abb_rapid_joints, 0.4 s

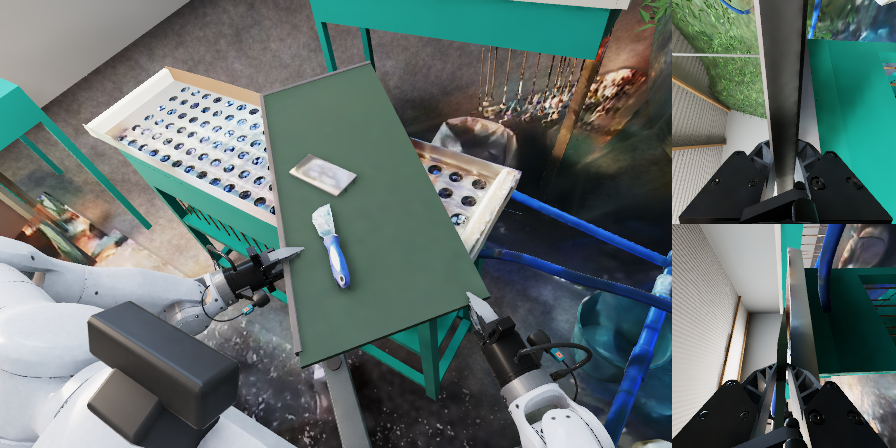R joints -97 -39 57 -96 124 20 26, 401 -109 52, 66 75 -2, -5 2 -100, 10. L joints 51 -8 12 -104 28 5 54, 371 240 64, 83 -56 -6, -5 3 -100, 11. Camera 66 -187 744, 45 44 -78, 47 -85 -21
T_ROB_R: MoveAbsJ [-96.7,-39.2,56.9,-96.1,124.0,19.8,26.5], vmax, fine, tool0;
T_ROB_R: g_MoveTo 10.2;
T_ROB_L: MoveAbsJ [51.2,-7.7,12.4,-104.1,28.1,4.8,53.8], vmax, fine, tool0;
T_ROB_L: g_MoveTo 10.6;

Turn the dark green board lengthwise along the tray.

T_ROB_R: MoveAbsJ [-85.5,-46.4,57.0,-84.5,125.0,22.8,22.4], vmax, fine, tool0;
T_ROB_R: g_MoveTo 0.0;
T_ROB_L: MoveAbsJ [54.6,-11.3,13.6,-113.5,23.6,21.9,54.4], vmax, fine, tool0;
T_ROB_L: g_MoveTo 0.0;
